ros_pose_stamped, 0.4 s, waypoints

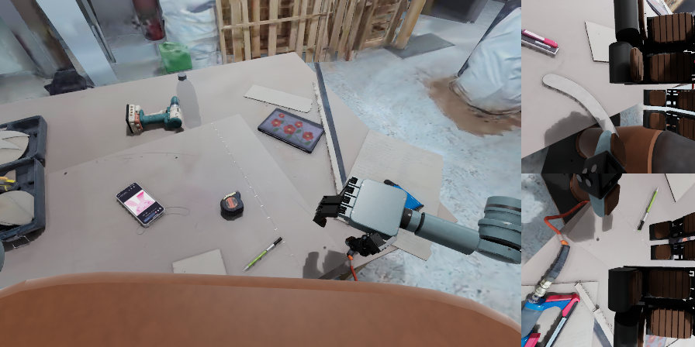R 325 -198 143, 2 -2 -100, -77 -64 0, 58, tips -74 -68 112, -85 -135 118, -63 -150 116, -14 -81 61, 5 -92 52. L 59 134 57, 27 3 -96, 59 -79 14, 39, tips -73 76 106, -76 125 112, -54 137 111, -12 82 61, 8 91 53. Base. Camera 60 -2 687, 61 0 -79, 3 -100 3
right_pose: {position: {x: 0.3249, y: -0.1981, z: 0.1432}, orientation: {x: 0.906, y: -0.423, z: 0.014, w: 0.006}}
right_gripper: {position: 0.0581}
right_thumb: {thumb_x: -0.0738, thumb_y: -0.0680, thumb_z: 0.1123}
right_index: {index_x: -0.0853, index_y: -0.1351, index_z: 0.1183}
right_middle: {middle_x: -0.0635, middle_y: -0.1495, middle_z: 0.1159}
right_ring: {ring_x: -0.0142, ring_y: -0.0813, ring_z: 0.0609}
right_little: {little_x: 0.0055, little_y: -0.0917, little_z: 0.0523}
left_pose: {position: {x: 0.0589, y: 0.1340, z: 0.0571}, orientation: {x: 0.937, y: 0.322, z: 0.134, w: 0.030}}
left_gripper: {position: 0.0393}
left_thumb: {thumb_x: -0.0726, thumb_y: 0.0765, thumb_z: 0.1057}
left_index: {index_x: -0.0762, index_y: 0.1252, index_z: 0.1121}
left_middle: {middle_x: -0.0536, middle_y: 0.1373, middle_z: 0.1113}
left_ring: {ring_x: -0.0120, ring_y: 0.0822, ring_z: 0.0608}
left_little: {little_x: 0.0084, little_y: 0.0915, little_z: 0.0527}
base: {forward: 0.0000, left: 0.0000, turn_left: 0.000}

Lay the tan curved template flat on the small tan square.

right_pose: {position: {x: 0.3249, y: -0.1979, z: 0.1434}, orientation: {x: 0.906, y: -0.423, z: 0.014, w: 0.006}}
right_gripper: {position: 0.0600}
right_thumb: {thumb_x: -0.0737, thumb_y: -0.0682, thumb_z: 0.1121}
right_index: {index_x: -0.0849, index_y: -0.1342, index_z: 0.1182}
right_ring: {ring_x: -0.0142, ring_y: -0.0816, ring_z: 0.0617}
right_little: {little_x: 0.0055, little_y: -0.0919, little_z: 0.0528}
left_pose: {position: {x: 0.0608, y: 0.1404, z: 0.0364}, orientation: {x: 0.938, y: 0.316, z: 0.138, w: 0.029}}
left_gripper: {position: 0.0420}
left_thumb: {thumb_x: -0.0725, thumb_y: 0.0768, thumb_z: 0.1054}
left_middle: {middle_x: -0.0536, middle_y: 0.1371, middle_z: 0.1113}
left_ring: {ring_x: -0.0120, ring_y: 0.0822, ring_z: 0.0609}
